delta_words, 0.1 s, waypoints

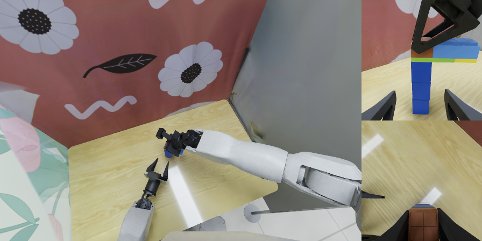R -71 819 318, -56 80 21, 35 0 94, 31. L -94 865 249, 34 1 94, 94 0 -34, 55. Base. Head 0 61. Camera 962, 0 87 49, 100 0 0

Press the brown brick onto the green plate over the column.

R left 1 up 3 away 1 tipaway 0 close 11 L up 1 away 1 tipaway 0 open 1 B500500500 E500501
